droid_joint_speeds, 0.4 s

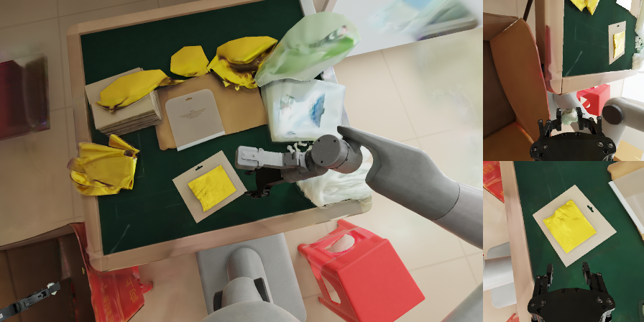R joints 58 70 -75 -115 52 38 40, 331 -104 116, 3 63 -78, 96 -23 -15, 51. L joints -45 108 84 -85 -80 45 -66, 191 466 107, 18 -65 -74, 7 -74 67, 25. Camera 284 -70 703, 19 -4 -98, -24 -97 -1

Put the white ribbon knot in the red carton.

[0.20, 0.10, -0.02, 0.04, -0.20, 0.44, 0.20, 0.27, 0.01, 0.09, 0.01, 0.09, 0.14, -0.11, 0.21, 1.00]
